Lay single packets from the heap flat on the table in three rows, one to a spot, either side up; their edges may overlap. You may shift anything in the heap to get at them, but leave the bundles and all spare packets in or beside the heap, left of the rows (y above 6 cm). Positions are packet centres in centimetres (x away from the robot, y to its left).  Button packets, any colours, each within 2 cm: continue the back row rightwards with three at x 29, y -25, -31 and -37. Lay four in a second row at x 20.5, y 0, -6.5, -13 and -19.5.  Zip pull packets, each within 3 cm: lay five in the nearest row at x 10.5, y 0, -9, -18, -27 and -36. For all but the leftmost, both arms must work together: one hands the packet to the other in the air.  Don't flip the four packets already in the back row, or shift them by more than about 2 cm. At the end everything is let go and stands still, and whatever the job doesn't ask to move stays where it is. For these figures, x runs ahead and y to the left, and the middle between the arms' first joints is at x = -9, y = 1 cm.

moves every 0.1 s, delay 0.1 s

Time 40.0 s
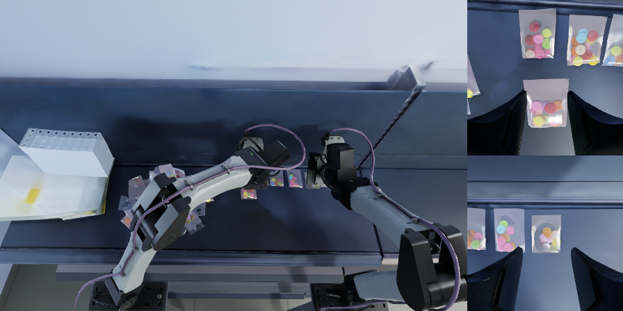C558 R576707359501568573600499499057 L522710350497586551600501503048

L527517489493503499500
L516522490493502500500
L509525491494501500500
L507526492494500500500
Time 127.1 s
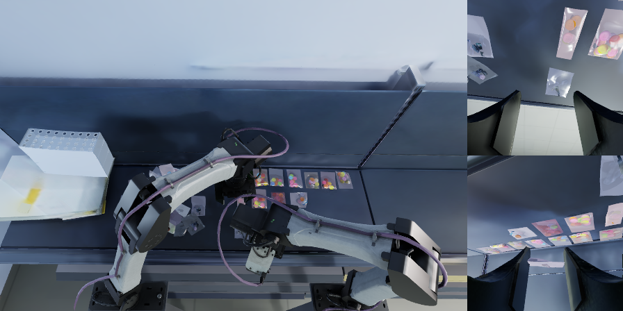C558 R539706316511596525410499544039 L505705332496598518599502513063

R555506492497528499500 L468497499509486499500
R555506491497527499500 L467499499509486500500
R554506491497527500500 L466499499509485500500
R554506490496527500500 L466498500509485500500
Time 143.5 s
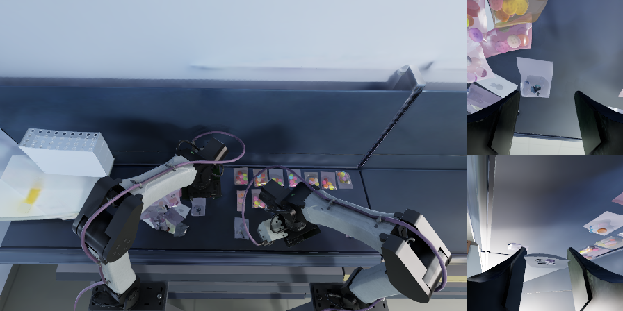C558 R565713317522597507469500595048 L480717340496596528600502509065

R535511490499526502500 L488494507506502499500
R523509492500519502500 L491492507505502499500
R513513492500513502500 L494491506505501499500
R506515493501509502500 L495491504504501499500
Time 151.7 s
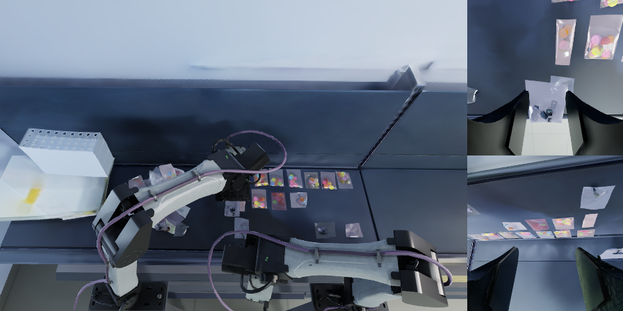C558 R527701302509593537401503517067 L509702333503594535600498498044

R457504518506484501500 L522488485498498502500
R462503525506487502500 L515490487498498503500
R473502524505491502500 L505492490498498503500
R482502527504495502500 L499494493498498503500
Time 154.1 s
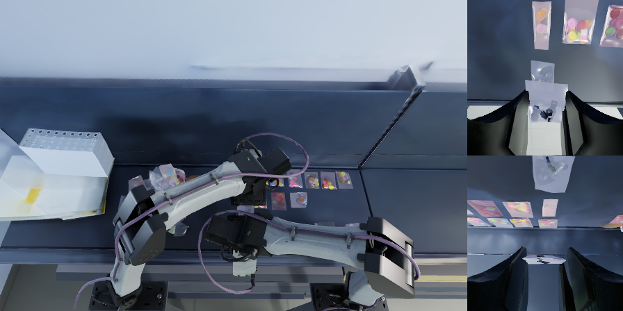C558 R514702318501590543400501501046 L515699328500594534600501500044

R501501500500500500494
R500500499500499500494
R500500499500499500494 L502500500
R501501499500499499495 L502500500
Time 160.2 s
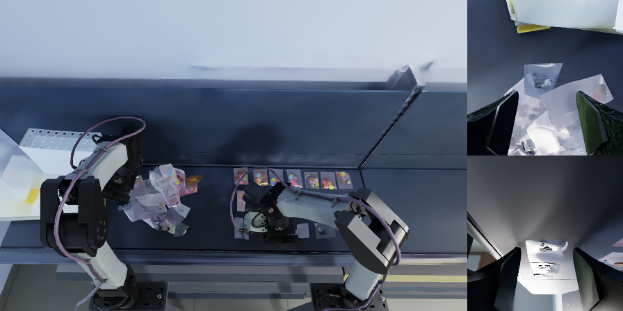C558 R553725316521598500497500600061 L416713340447585492501510600069

L494500495498500503500
L497500496
L498501496
L499500498
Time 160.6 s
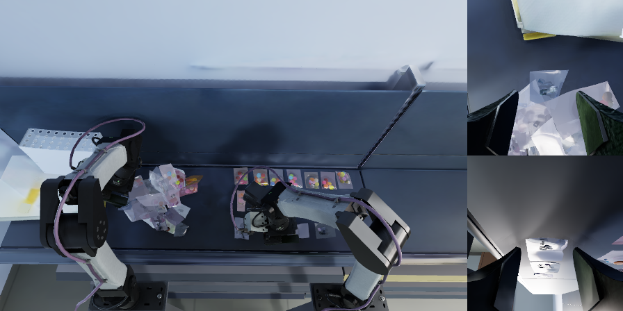C558 R553725316521598500497500600061 L415713339445583491501511599069

hold
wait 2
R500492500 L501508498
R500484500 L501517497500500501500
R497475498500494499507 L500522498
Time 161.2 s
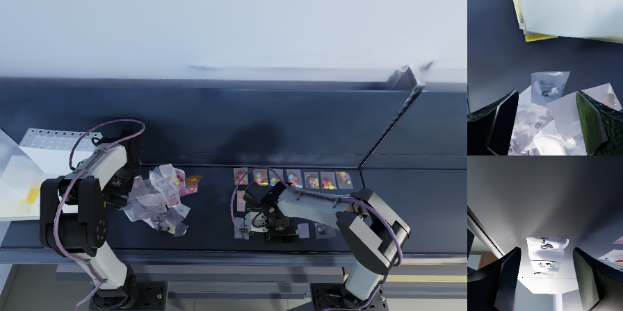C558 R554724315522598500497501600061 L414715337445583490501513599069

R493469497501489499507 L500521503
R492476499501489499505 L501513508504499500500
R490482497500484499500 L501506509505499500500
R490487496500480497500 L501503508504499500500
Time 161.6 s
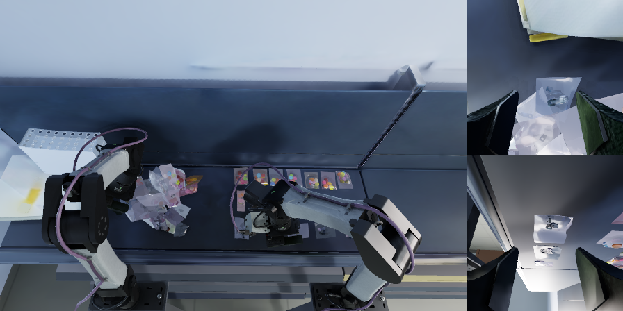C558 R553717313522598501490502600068 L414720336444582489501514599069

R488488495501476497500 L501502506503500500500
R487488495503474497500 L501502505
R489489497504475497500 L501502505
R493491498503478497500 L501501504
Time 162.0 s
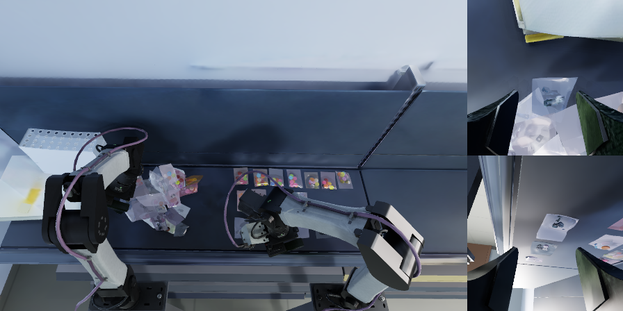C558 R549714310521598505469502595068 L414720337444582490501513599069

R497495499503481496500 L501501503
R499496500502484496500 L501504502
R498497500503486496500 L501506501
R497497500503487496500 L501509500
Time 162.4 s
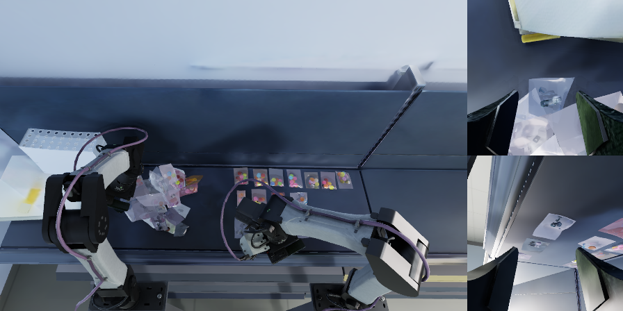C558 R548713309522597509456502590068 L414721338444582491501512599069

R498497501503489497500 L501507500
R499498502503491497500 L501504501
R500498503502494498500 L501502501
R500498503502495498500
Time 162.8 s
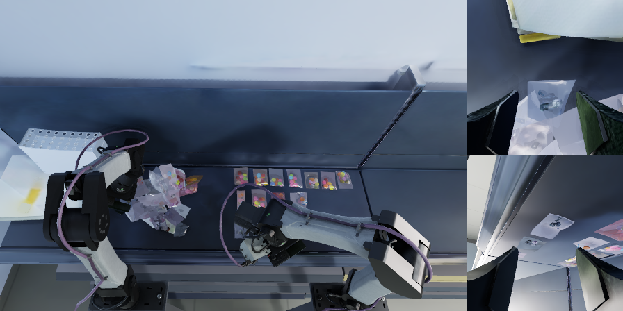C558 R548712308522597511451502587068 L414722338444582491501512599069

R499499503502495498500
R499499503502496498500 L501501500500499500495
R499499502502497498500 L501500500500499500495
R500499502502498499500 L500500500500499500494
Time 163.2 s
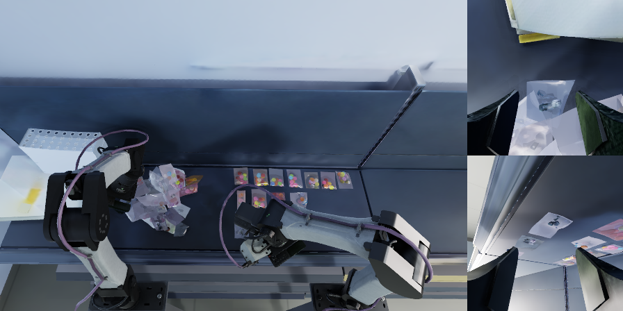C558 R548712309523597512448501585068 L414723338444582491500511599065

L500500500500500500494
L500499500500500500494
L501499500500500500494
L500499500500500500494
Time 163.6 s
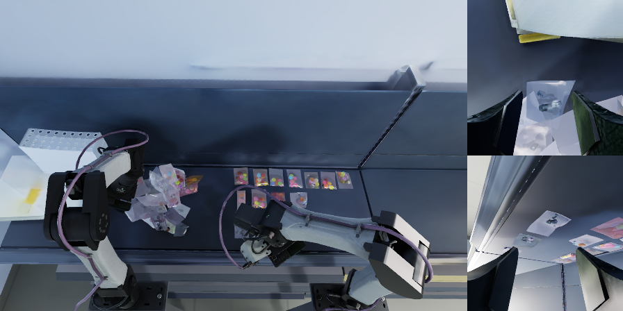C558 R548712309523596514447501585068 L414723338444582491500511599057

L500499500500500500494
L500499500500500500494
L500499500500500500494
L500499500500500500494
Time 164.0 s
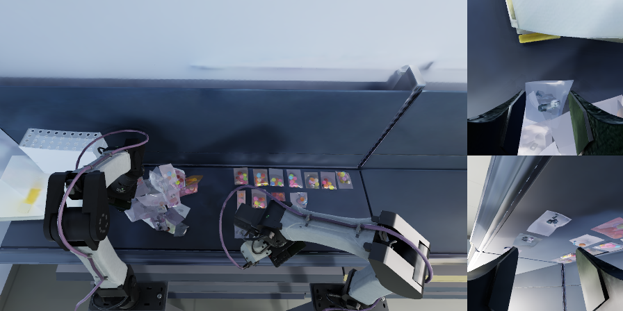C558 R548712309524596514447501585068 L414723338444582491500511599049

L500499500500500500494
L500499500500500500495
L500499500500500500495
L500500500500500500507
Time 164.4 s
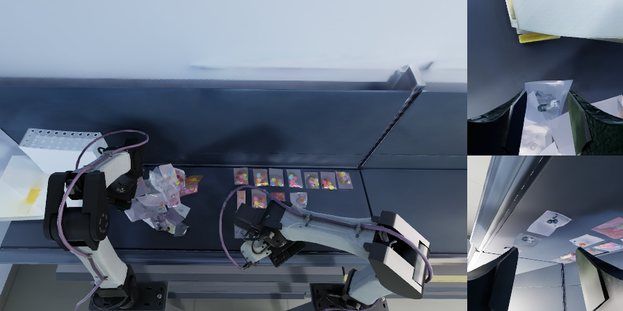C558 R548712309524596514447501585068 L414723338444582491500511599048

hold
hold
hold
L494499500
L489498500
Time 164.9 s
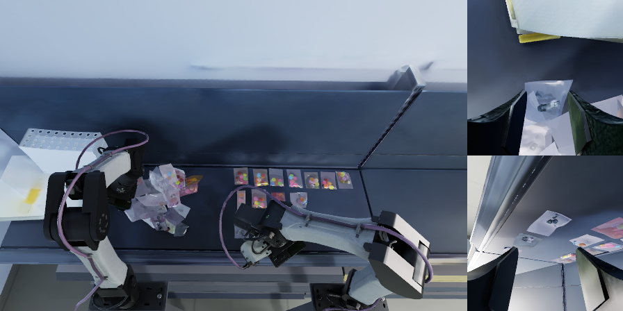C558 R548712309523596514447501585068 L414723338444582491500511599048

L484496500
L480494501
L485482502
L489469503
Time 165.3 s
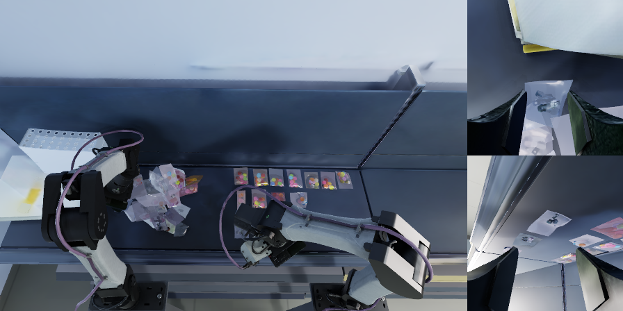C558 R548712309523596514447501585068 L410723337445582488499513599048

L495456504502502500500
L500446503503503501500
L511449498501505500500
L522456492499506500500
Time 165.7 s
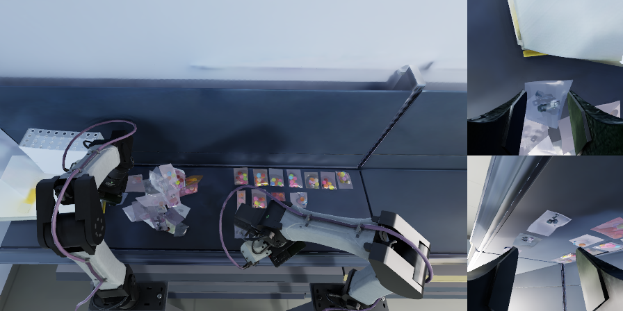C558 R548712309523596514447501585068 L409711339444583492499509600048

L534469489498508500500
L540478489499509500500
L541483489500509500500
L540485491501509499500
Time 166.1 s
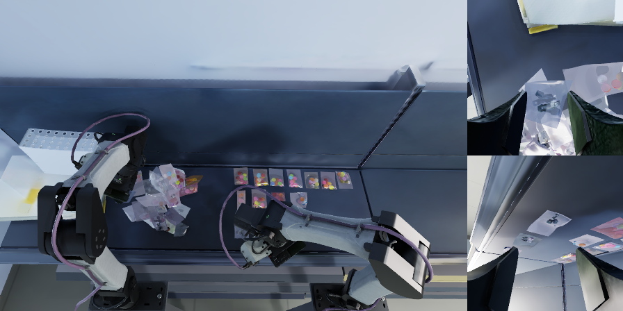C558 R548712309523596514447501585068 L421706337443582496511513599048

L540486491502510498500
L541487492502512497500
L543487492502514495500
L544489492502516494500
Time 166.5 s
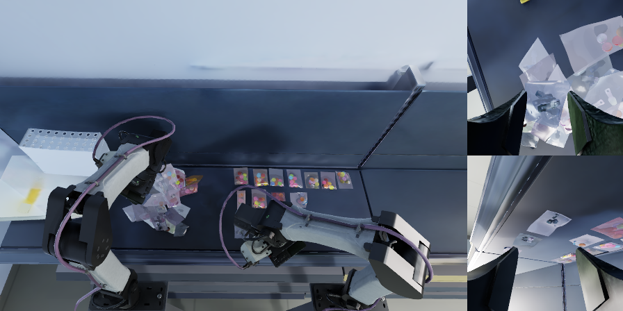C558 R548712309523596514447501585068 L435704336443582505526512596048

L544490492501517494500
L544491492501518493500
L544491493500520493500
L545491494500521492500
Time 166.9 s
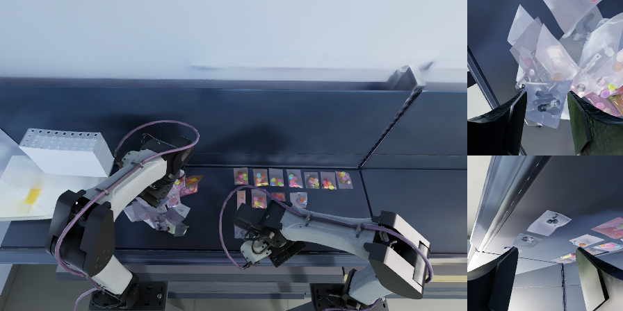C558 R548712309523596514447501585068 L448703334448584515544511589048

R497497497500494499500 L546490497500522492500
R495493494501488499500 L548489499500522491500
R493488492501481498500 L550488502501523490500
R494485492502477497500 L552490503501523490500
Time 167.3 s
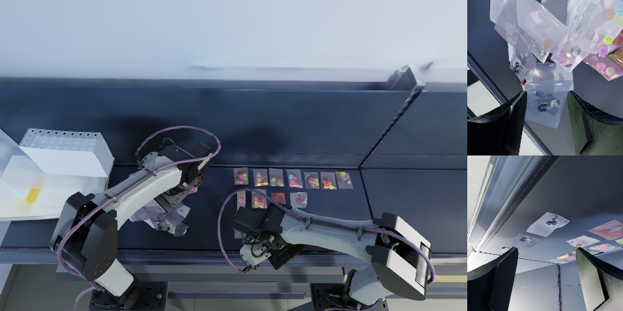C558 R546711307520597516440500580068 L461702331455586524563511577048

R495484493502474495500 L552493502500523491500
R498484493503473493500 L553494503499524491500
R497485494503473492500 L553496503498524492500
R496485495504473491500 L554497502497524492500
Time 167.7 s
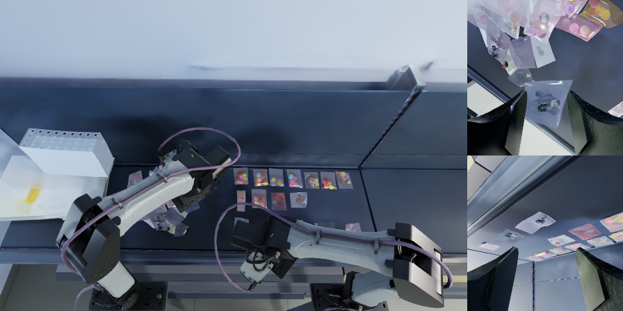C558 R541706304514596523421497561068 L475700330466588532579508561048

R492486497504474491500 L554497501497524492500
R488486498505473492500 L555497501497524492500
R481486501506474493500 L555496501497525492500
R474486503507474495500 L556496500496525493500
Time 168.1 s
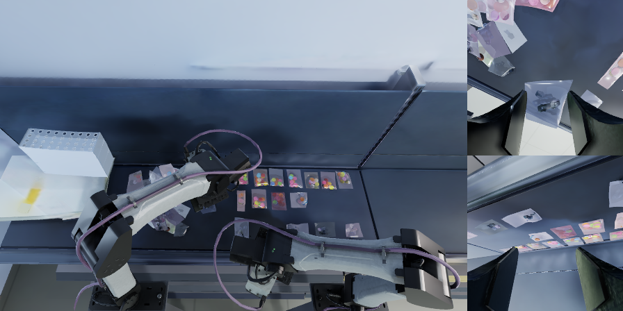C558 R537704301512595530408500538068 L489700330477591535591507542048

R465487506507476496500 L556496500496525493500
R458490508508478497500 L556496499496525493500
R453494510508480497500 L553497498496525493500
R451499510508481498500 L551497498496524493500
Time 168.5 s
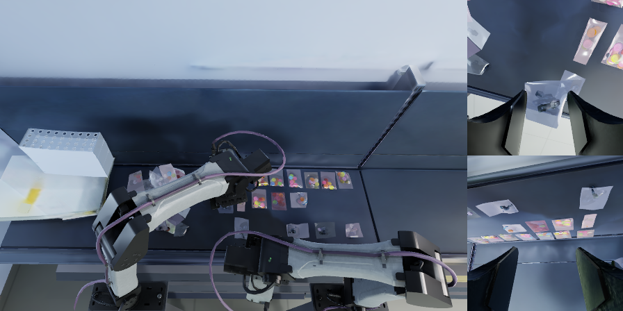C558 R527701301507593536401501517068 L503699329487593536598506521048

R456499520507484499500 L545497498496521494500
R462498527507487500500 L538497499497517494500
R471498526506491500500 L527497498497513495500
R480498528505494500500 L518497498498509495500
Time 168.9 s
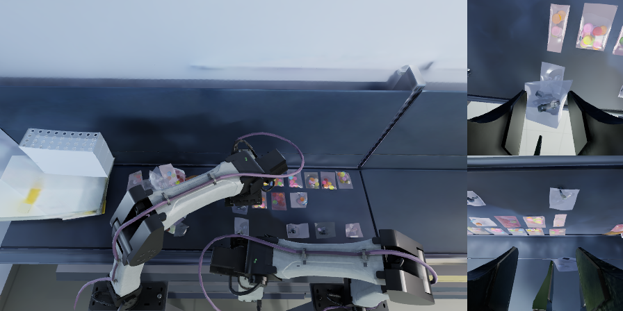C558 R518701305502592540400501503068 L512699328494594534600504505048

R486498528504497500500 L514497499498506496500
R489499528503498500500 L513498499499505496500
R489499525503498500500 L512498500499504496500
R488500520503498500500 L511499499499504496500
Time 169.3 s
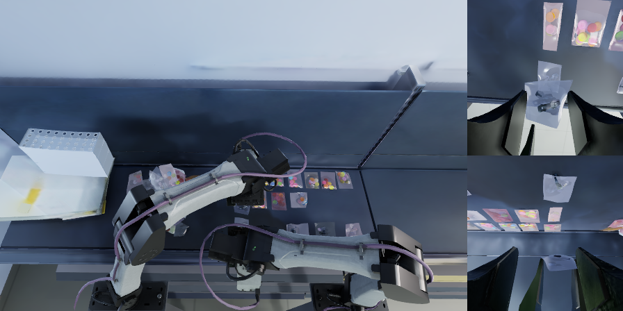C558 R517701311501591541400501501068 L513699328496594534600504503048

R488500518 L511499500499503496500
R489500518 L509499500500503497500
R490500519 L507499501
R490500519 L504499501
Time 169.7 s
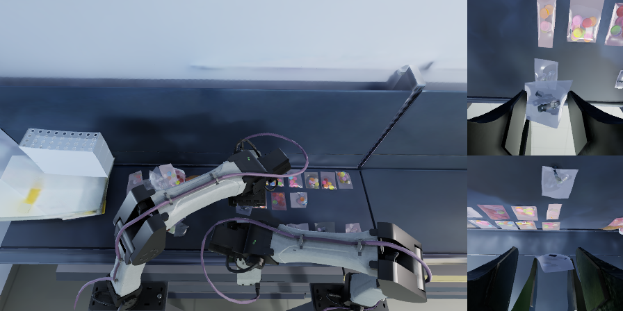C558 R517701314501591541400501500068 L515699327498595532600502499048

R490500518 L502500502
R490500515502500500495 L501500502
R490500512502500500495
R490500510502500500494
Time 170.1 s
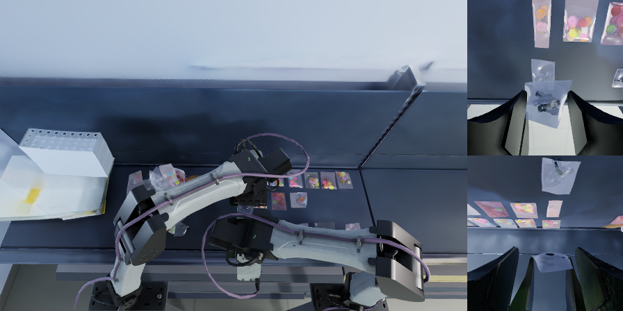C558 R516701316501591541400501500064 L515698328500595533600501499048

R491501509502500500494
R491501509502500500494
R491501509502500500494
R493500509502501500494
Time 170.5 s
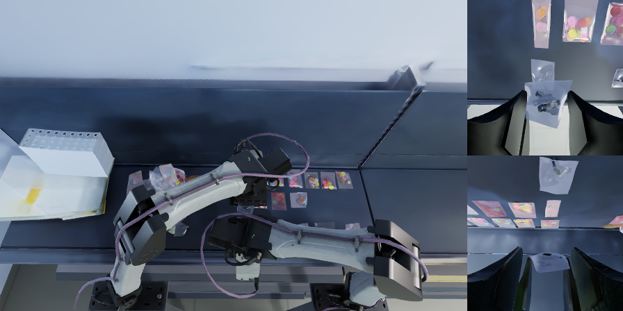C558 R515701316501591541400501500056 L515698328500594533600501499048

R496499507502501500494
R498498504501500500494
R500499501501500500494
R501500500500500500494
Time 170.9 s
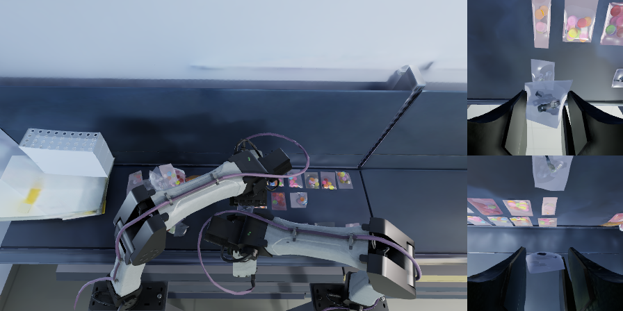C558 R514701318501590543400501500047 L515698328500595533600501499048

R501500500500500500494
R501500500500500500494
R501501500500500500494
R501501500500500500494
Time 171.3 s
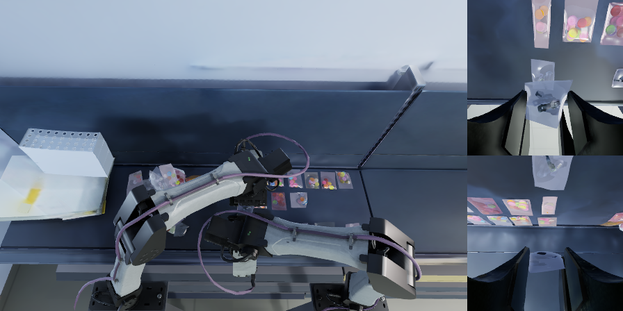C558 R514701318501590543400501500041 L515698328500595533600501499048

R501501500500500500495
R501500500500500500495
R501501500500500500507
hold
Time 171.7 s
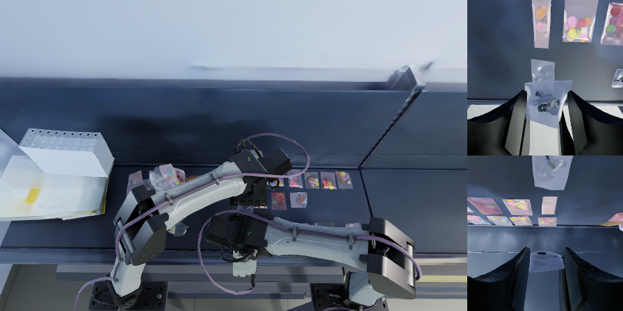C558 R514701318501590543400501500040 L515698328500595533600501499048

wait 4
R502501499
hold
hold
hold
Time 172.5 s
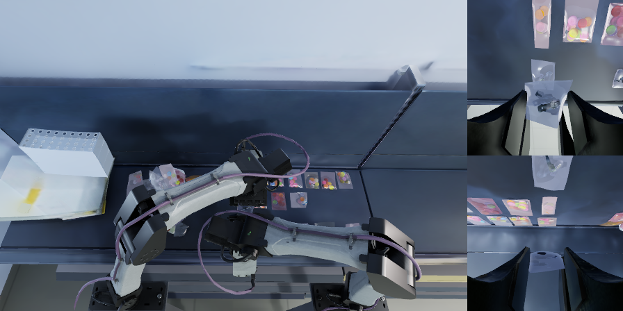C558 R514701318501590543400501500040 L515699328499594533600501499048

L499499500500499500520
L499499500500499500520
L500499500500500500513
hold
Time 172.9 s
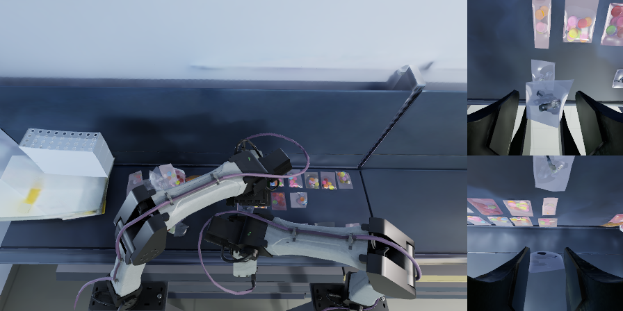C558 R514702318501590543400501500040 L515699328499594533600501499068

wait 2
R503499491499503500500 L500497509
R506500483499506500500 L500495518
R510502483497514500500 L491493525499499500500
R513504484496521500500 L478495527
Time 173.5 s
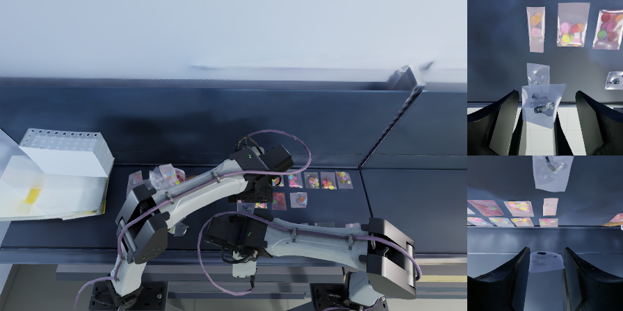C558 R514702316501590543400500503040 L518696333502594535600498500068

R514505490495526499500 L463499514496499503500
R512507493495529499500 L457500501495500503500
R512509493494530499500 L454500489495501502500
R515510493493531500500 L455492487497501499500
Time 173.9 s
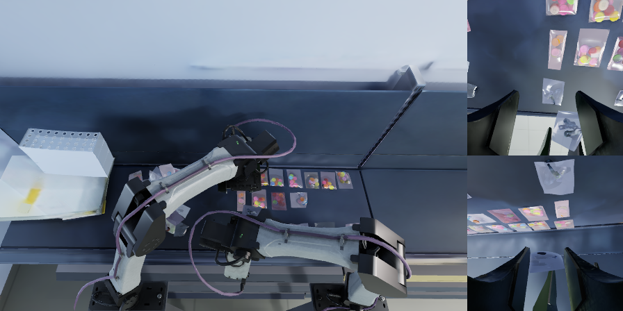C558 R516702315509591540404498526040 L505699337495595531600504504068

R515509492492531500500 L457486490499500496500
R516509494492532500500 L459486493500500495500
R515510493492532500500 L460490493499500496500
R515511492492531500500 L460493492498500496500
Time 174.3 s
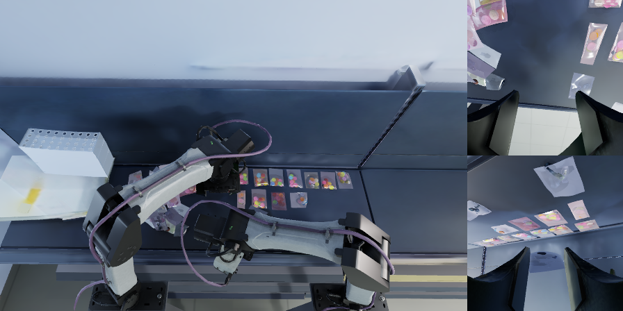C558 R519704316516593533415496552040 L491696336494595530600504508068

R516510491492531500500 L460495491498500497500
R515510491492531500500 L459495490498500497500
R515509491492531500500 L460494490499501496500
R514510491492531500500 L460494490499501496500
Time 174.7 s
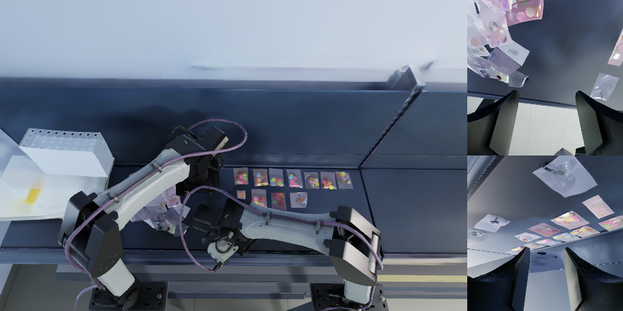C558 R522706317521595525432496573040 L477696334493596527599504512068

R515510491492532501500 L460495490499501496500
R514509491492532501500 L460496490499501497500
R514509490492531501500 L461497490499501497500
R513509490492531501500 L461497490499502497500
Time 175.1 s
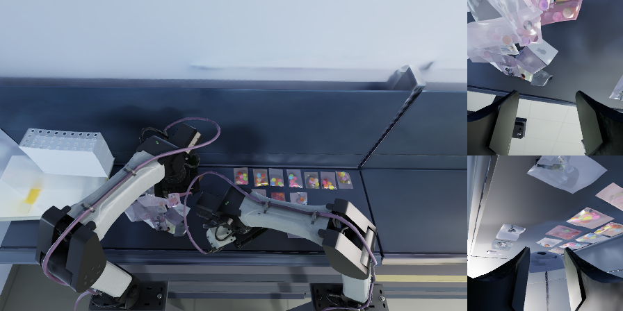C558 R525708318522596516456495590040 L463695333493596526599503517068

R512512489492531502500 L463497489499502497500
R511514490493530502500 L467498489499503497500
R508513489493523500500 L479499490499504497500
R505519489494518500500 L487500490499504497500
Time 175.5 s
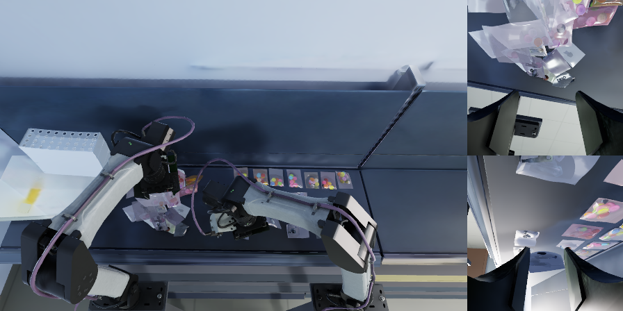C558 R529710319521597509480495598040 L451694333492597525598503520068

R503524488494515499500 L492500490499504497500
R503527489494513500500 L492500490499503497500
R502526491495512500500 L492499491500502497500
R501520492495509500500 L495499491500503497500
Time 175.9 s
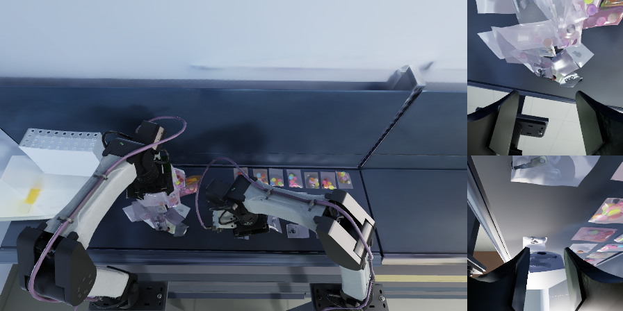C558 R530715318522597506490496599040 L448694333492597524598503519068

R499518492495507500500 L498500491500503497500
R499518492495505500500 L500500491500503497500
R500519491495505499500 L501500491500502497500
R500520491495504498500 L501500492500502497500
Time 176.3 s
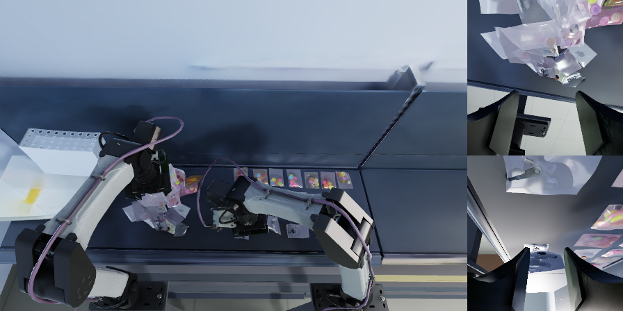C558 R530717318520598505493496600040 L447694332493597524598503518068

R500520491495504499500 L501500492500502497500
R501517491495504499500 L501499494
R501513491495504499500 L501499497
R500511491495504499500
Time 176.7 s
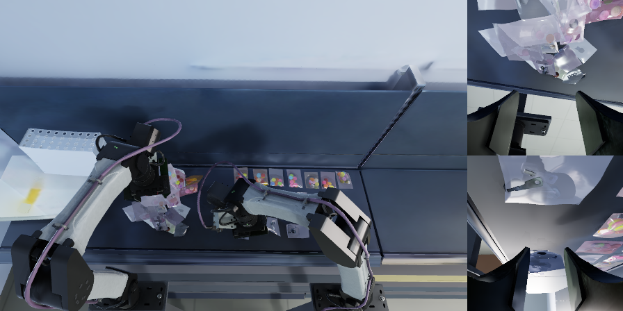C558 R530719318520598505493496600040 L447693331495597524599500517068

R501510491495504498500
R501510491495504498500
R501510491495504498500
R501508492496503499500
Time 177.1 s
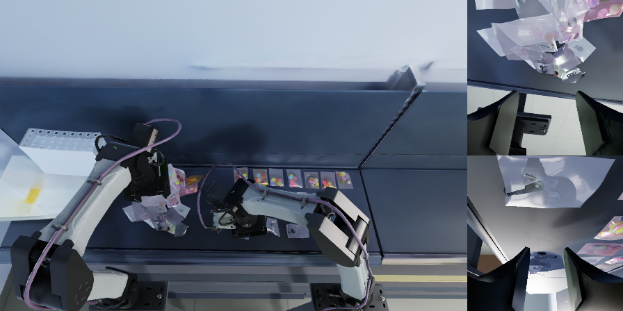C558 R530721317521598503495498600040 L447694330496597524599500516068

R501503494497502500520
R501500496498501500520
R501500498499500499514
R502500499
